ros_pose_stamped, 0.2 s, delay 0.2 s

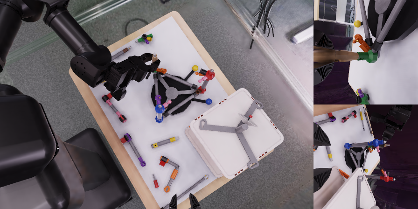R 297 -303 272, 44 77 -46, 87 -49 0, 39. L 484 172 157, 74 20 -64, -26 97 0, 22. Camera 270 -193 1102, 13 21 -97, 85 -53 0
right_pose: {position: {x: 0.2969, y: -0.3028, z: 0.2720}, orientation: {x: -0.738, y: -0.431, z: -0.449, w: 0.260}}
right_gripper: {position: 0.0393}
left_pose: {position: {x: 0.4835, y: 0.1720, z: 0.1565}, orientation: {x: -0.119, y: 0.896, z: 0.058, w: 0.423}}
left_gripper: {position: 0.0222}

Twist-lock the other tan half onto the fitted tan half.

right_pose: {position: {x: 0.2966, y: -0.3027, z: 0.2721}, orientation: {x: -0.738, y: -0.431, z: -0.449, w: 0.261}}
right_gripper: {position: 0.0400}
left_pose: {position: {x: 0.4816, y: 0.1751, z: 0.1555}, orientation: {x: 0.015, y: 0.905, z: -0.007, w: 0.425}}
left_gripper: {position: 0.0000}
